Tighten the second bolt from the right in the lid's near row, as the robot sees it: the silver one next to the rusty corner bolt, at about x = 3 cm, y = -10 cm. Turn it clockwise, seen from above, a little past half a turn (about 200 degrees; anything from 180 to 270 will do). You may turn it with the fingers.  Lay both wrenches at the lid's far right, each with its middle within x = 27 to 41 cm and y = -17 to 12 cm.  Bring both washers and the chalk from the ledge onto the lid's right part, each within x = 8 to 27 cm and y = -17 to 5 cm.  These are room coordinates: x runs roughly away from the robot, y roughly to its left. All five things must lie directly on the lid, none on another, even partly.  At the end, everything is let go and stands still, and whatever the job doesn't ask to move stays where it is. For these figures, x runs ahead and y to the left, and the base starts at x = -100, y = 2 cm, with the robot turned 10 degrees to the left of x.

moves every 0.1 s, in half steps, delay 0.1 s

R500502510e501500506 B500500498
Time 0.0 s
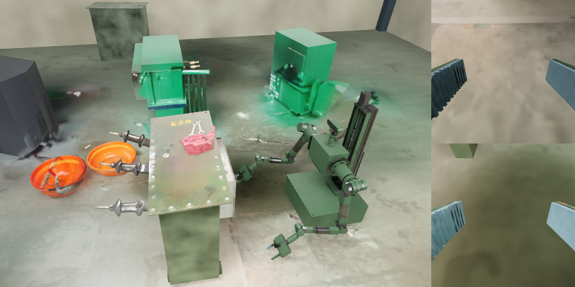C536 R548998784429569484479500598086e680963820 L603999592426565483481503598086e739964617 E500502

R502512546503506497500e503498521
R500518590503512495500e503496540
R501520633503518495500e506492563
R504516673506522493500e508488582
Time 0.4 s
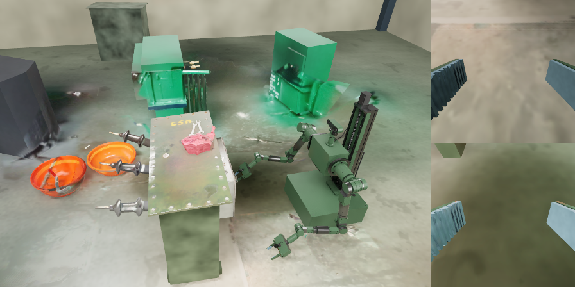C536 R547999801429570491487500599086e680961828 L603999592426565484481503598086e739964617 E500502

R507508708508526493500e509480598
R512490738510532494500e510470613
R519468762511534496500e513458624
R524438778511536498500e516442631
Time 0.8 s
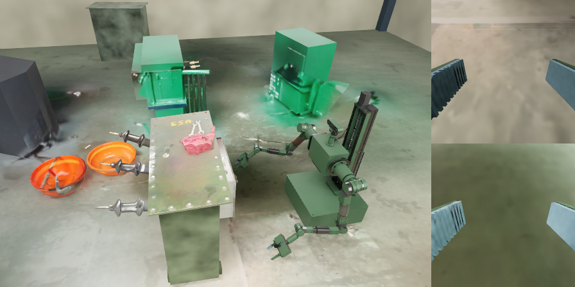C536 R549997843432573507506495600086e682956847 L603999592426565484481503598086e739964617 E500502

R533406786510538500500e517426637
R537368783511538505500e519410637
R540330771514538509500e520392633
R540294753513536513500e519374627
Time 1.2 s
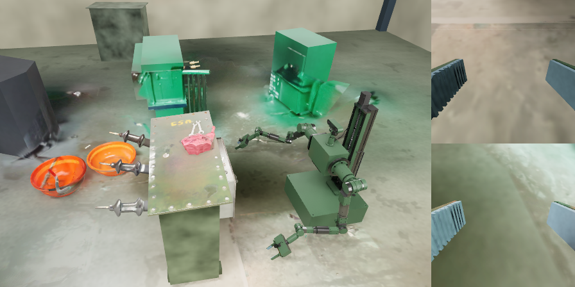C536 R556969910436569535538489592086e685935879 L603999592426565484481503598086e739964617 E500502

R540260724515532518500e517360616
R536230688516528522500e516346604
R531210648515524524500e511334589
R526194604515520526500e505326569
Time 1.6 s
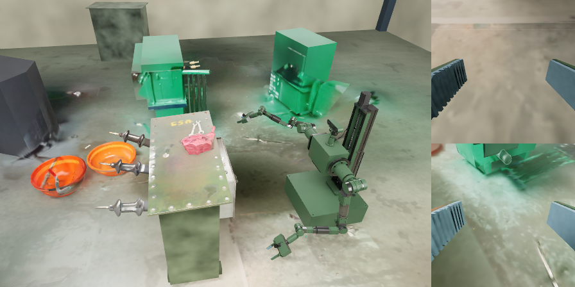C536 R564912952436554555559489580086e688904901 L603999592426565484481503598086e739964617 E500502

R520188558515514526500e501322549
R512192513515508526500e497320530
R504200472514504528500e493324513
R496220434513498523500e487332495
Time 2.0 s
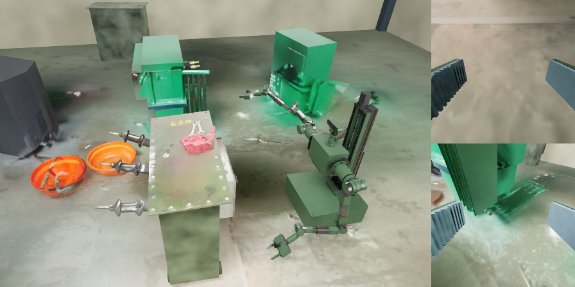C536 R567845956431534564567495574086e688867908 L603999592426565484481503598086e739964617 E500502

R494238407511494523500e486338481
R491270383512492521500e485354468
R490298371511492517500e482368459
R488330366509490514500e479384454
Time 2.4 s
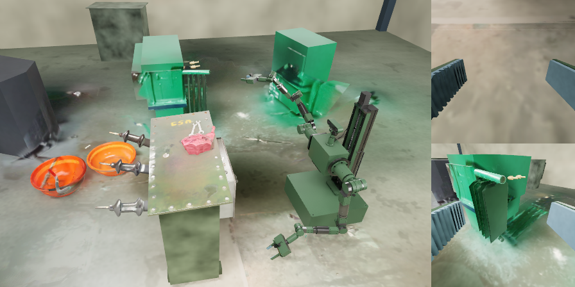C536 R567794932424519562563500578086e685836904 L602999592426565484481503598086e739964617 E500502

R488362368508488512500e483404455
R489390381506490510500e485420458
R493418402507492508500e488438463
R493444429505494505500e491458474
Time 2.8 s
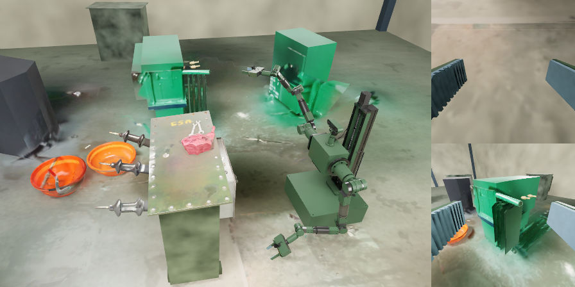C536 R565768906418509556557501582086e682818896 L602999592426565484481503598086e739964617 E500502

R494470460e493476484
R497490487e495492495
hold
hold
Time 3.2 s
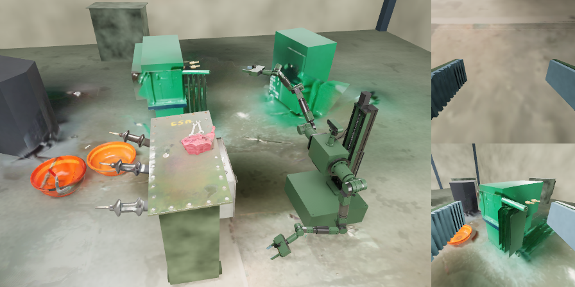C536 R565765901417508555556500583086e681813892 L603999592426565484481503598086e739964617 E500502

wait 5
R502490498497498497500 L500490500
R503478497495498493500 L500478500
R503472497494500490500 L500474500
R503472495494500490500 L500476500
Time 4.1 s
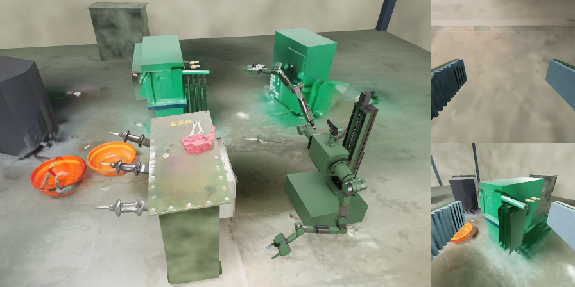C536 R565762902418514555556501583086e680809889 L603999592426566483481503598086e739964617 E500502

R503472495495500493500 L500476500
R503474495493500492500 L500476500
R503480497495500493500 L500482500
R503478497495500493500 L500482500
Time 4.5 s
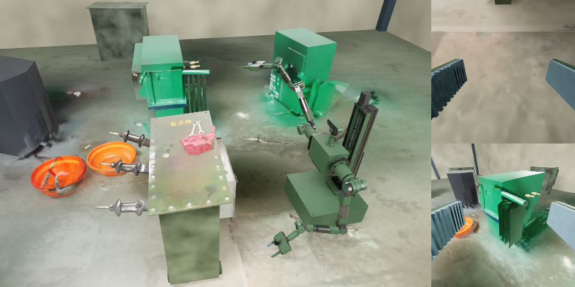C536 R566756901418521554555501583086e678802883 L603999592426565483481503598086e738964616 E500502

R503476497493500492500 L500478500
R503474495495500493500 L500476500
R503472495496500491500 L500476500
R503472495494500490500 L500474500
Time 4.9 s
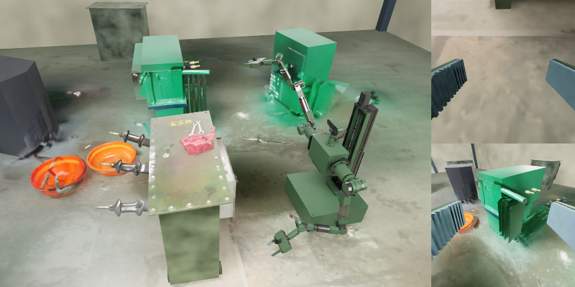C536 R567751901420528553556501583086e676796876 L603995592426566483481503598086e738964615 E500502

R502474492494500490500 L500474500
R501480494495500493500 L500482500
R501478494495498495500 L500482500
R503474495495498493500 L500476500
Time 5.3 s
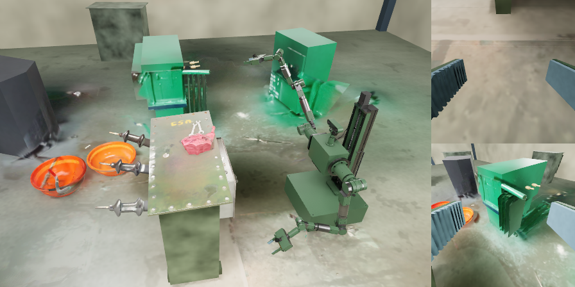C536 R567746900422534552556501583086e673789866 L603991592426566483481503598086e737964614 E500502

R504474493494500490500 L500476500
R502474492494500490500 L500476500
R502472490495500493500 L498476500
R503472488493500492500 L498476500
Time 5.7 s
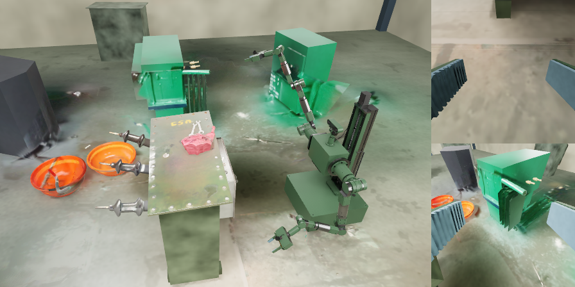C536 R568740899424542550555500583086e667779848 L603986592426566483481503598086e736962614 E500502

R501476496495500493500 L500476500
R500474492495500493500e492454482 L500476500
R503472495493500492500e492448480 L502476500
R505468497494502490500e495446487 L500472500
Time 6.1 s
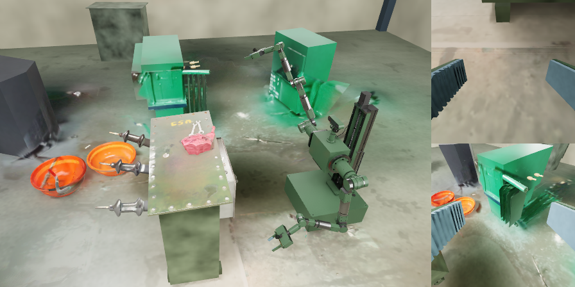C536 R569736898426548548555502583086e664769840 L602981592426565484481503598086e736954614 E500502

R503468497494500490500e499448496 L500472500
R502468498494500489500e500448500 L500470500
R505470497495500493500e500448502 L500470500
R500480498493500492500e503450505 L500482500
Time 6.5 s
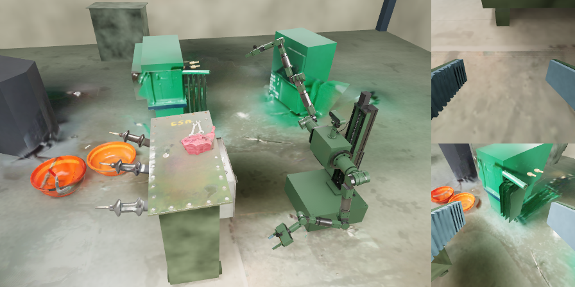C536 R570730897429554546555501583086e662760839 L602975592426565484482503598086e737944615 E500502

R500484500495500493500 L502488500
R502478498495500493500 L502480500
R504474499496500491500 L500476500
R504470499494500490500e500450500 L500472500
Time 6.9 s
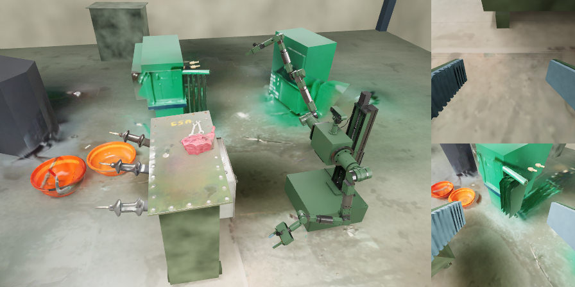C536 R570726897432559544555501583086e660752839 L602972592426565484482503598086e738935616 E500502

R503468497494500490500e500450502 L500470500
R505470497495500493500e496452501 L500472500
R500480500495500493500e497454503 L500482500
R500478500494500490500 L500482500
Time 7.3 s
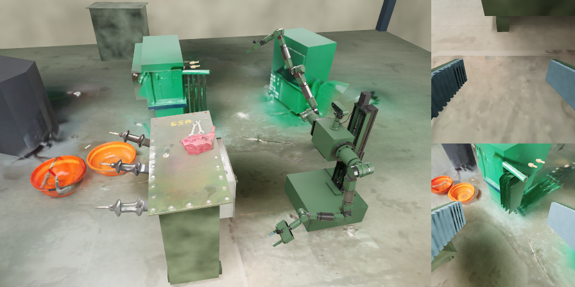C536 R571721897436564542555501583086e659742840 L602967592426565484482503598086e738925616 E500502

R502478498495500493500 L500480500
R503474497495500493500 L500476500
R503472497494500490500 L500474500
R504470499494500490500 L500472500
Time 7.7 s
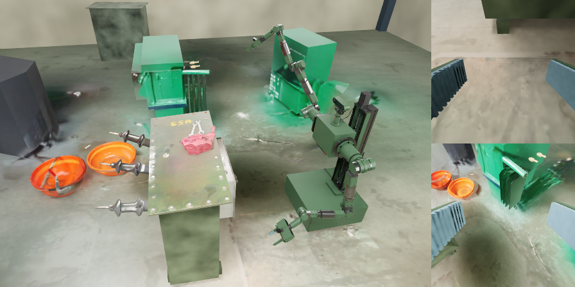C536 R572717896439569539555501583086e658734840 L602963592426565484482503598086e739916617 E500502

R502468498492500490500 L502472500
R505470497495500493500 L500470500
R502480500496500491500 L500482502
R500480498494500490500 L500482500
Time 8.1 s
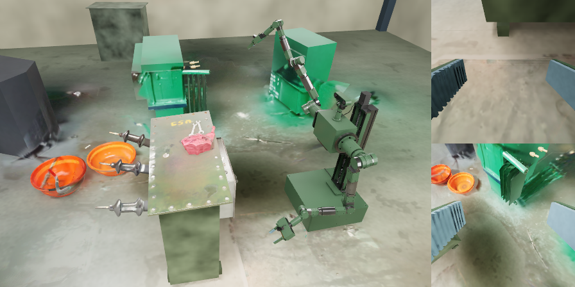C536 R573712895443573537555501583086e656725841 L602959592426566484482503598086e738906618 E500502

R502480498495500493500 L500480500
R502474498495500493500 L500476500
R503472497493500492500 L500474500
R503470497494500490500 L500470500
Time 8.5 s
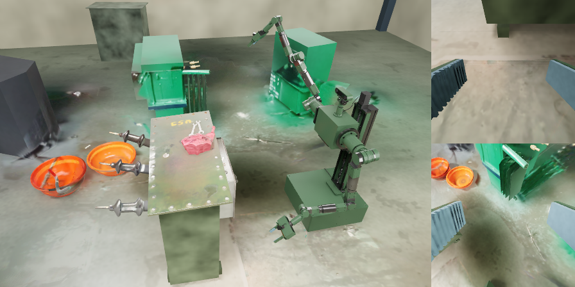C536 R573708894447578534555501584086e654717842 L603955592426566484482503598086e738897620 E500502

R504468499494500489500 L500472500
R505470497495500493500 L500472500
R500480500493500492500 L500482500
R500480500494500490500 L500482500
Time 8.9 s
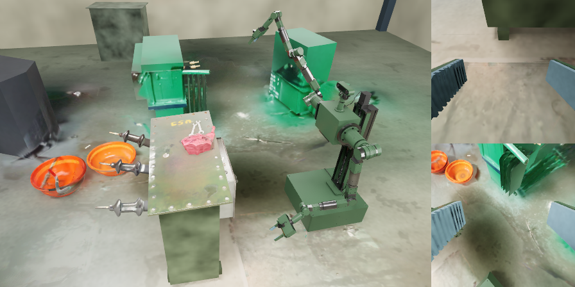C536 R574703894451582531555501584086e652709843 L603951592426566484482503598086e737887621 E500502

R502478498495500493500 L500478502
R502474498495500493500 L498474502
R503472497494500490500 L500474500
R505470497494500490500 L500470500
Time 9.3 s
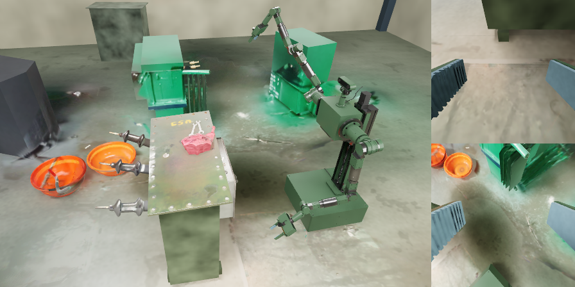C536 R575698893456585528555501584086e651701845 L603946592426566484482503598086e735878622 E500502

R504468499492500490500 L500470500
R504470499495500493500 L498470500
R500480500496500491500 L500482500
R500480498494500490500 L500482500
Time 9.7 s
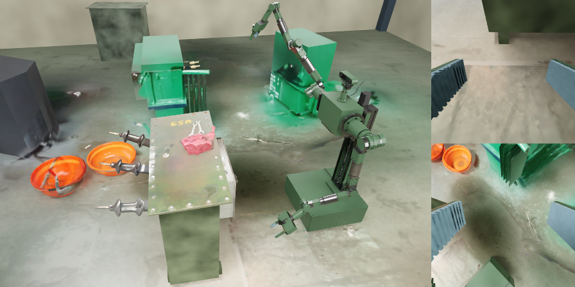C536 R576693893461589525555501584086e649693846 L603942592426566484482504598086e734868623 E500502

R502478498495500493500 L500480502
R502486500 L498486500
R500496500e500498510 L498494500
hold
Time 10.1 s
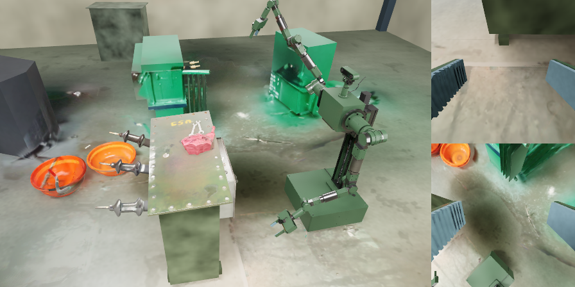C536 R576691893464591523555500584086e648688847 L603939592426566484482503598086e732862624 E500502

hold
Re492506500
Re488506499
E285666
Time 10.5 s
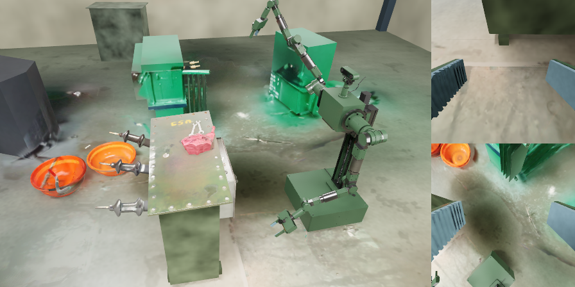C536 R576691893464590523555501583086e648688848 L603939592426566484482503598086e732862624 E491510

E285666
E331619
E402549
E473510
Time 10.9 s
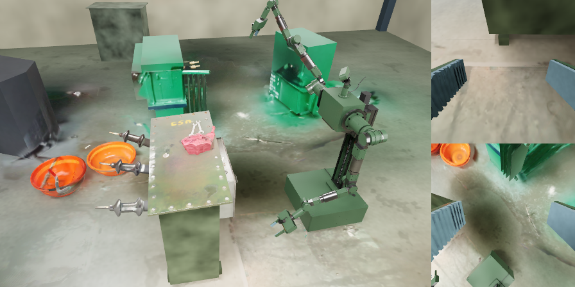C536 R576691893464590523555501584086e648688848 L602939592426566484482503598086e732862624 E461534

hold
hold
B505499504
B510498508
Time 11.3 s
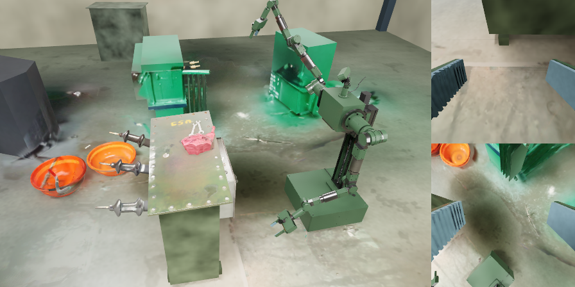C536 R576691893464590523555501584086e648688848 L602939592426566484482503598086e732862624 E457535

B514497512
B517496513
B518495514
B518495515
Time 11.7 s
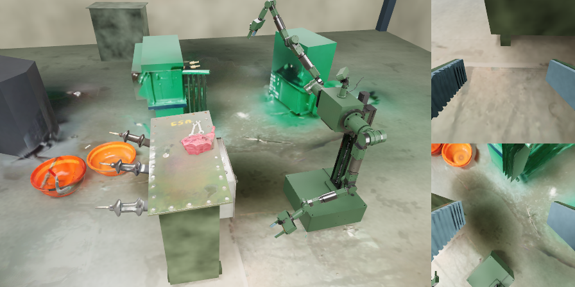C536 R569691890463590522553501585086e642688846 L601939589427566482480503598086e730862624 E457536

B518495515
B518495514
B518495515
B518495515
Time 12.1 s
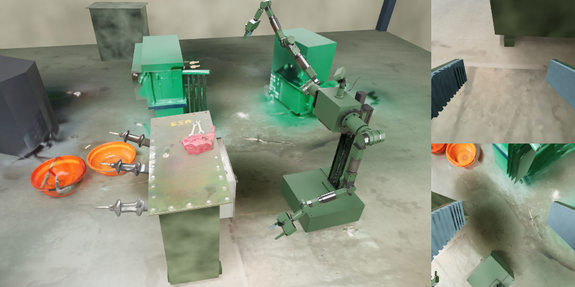C536 R559691885463590521551501586086e633688843 L600939585427566480477503597086e728862624 E457536

B519495514
B519495515
B519495515
B518495515
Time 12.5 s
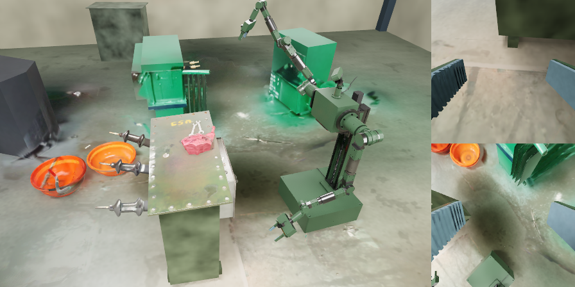C536 R550691880462590520548501587086e625688840 L599939582428566478474503597086e726862624 E457536

B518495515
B518495515
B518495514
B518495514
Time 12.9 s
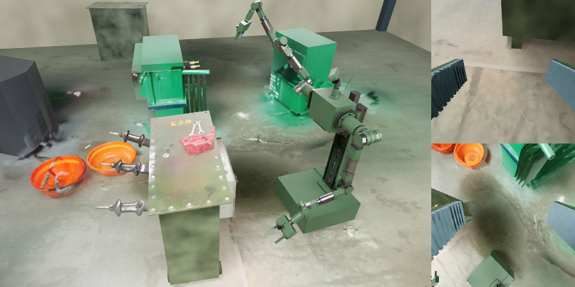C536 R540691874462590519546501589086e617688837 L599939578428566476471503596086e724862623 E457536

B518495514
B518495515
B518495515
B518495515
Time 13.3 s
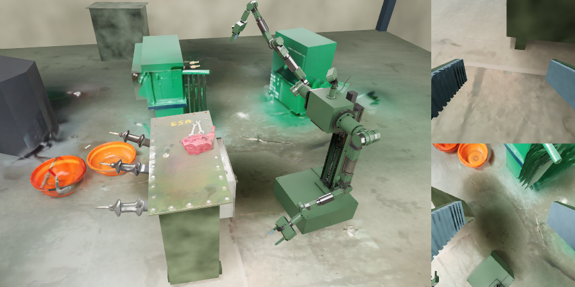C536 R531691868461590518543501590086e609688833 L598939574429566474469503595086e722862623 E457536

B518495515
B518495515
B518495515
B518495514
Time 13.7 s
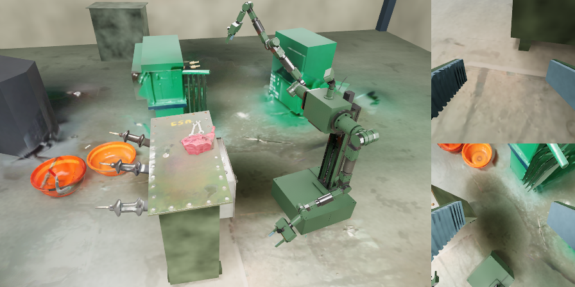C536 R522691862461590517541501591086e601688830 L598939570430566472466503594086e720862622 E457536

B518495514
B518495514
B518495515
B518495515
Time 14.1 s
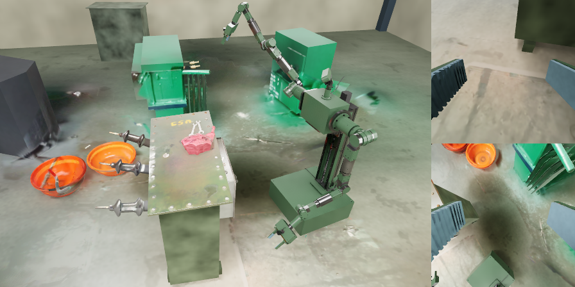C536 R514691856460590516538501592086e593688826 L597939566431566470463503593086e718862622 E457536

B518495515
B518495515
B518495515
B518495515
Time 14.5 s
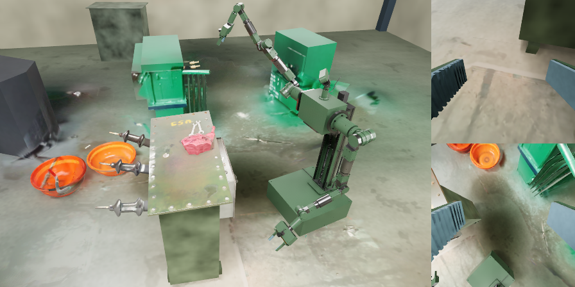C536 R505691850460590514535501594086e585688822 L597939562432566468461503592086e716862621 E457536

B518495514
B518495514
B518495514
B518495515
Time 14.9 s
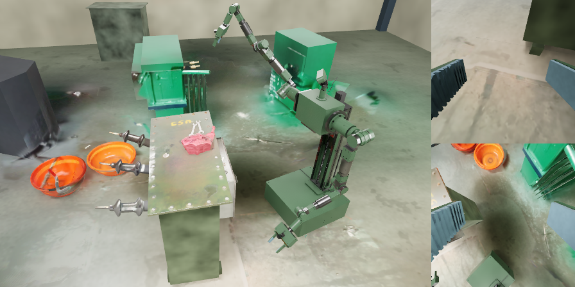C536 R497691843459590513533501594086e578688817 L596939558432566466458503591086e714862621 E457536

B518496515
B518496515
B518496515
B518496514
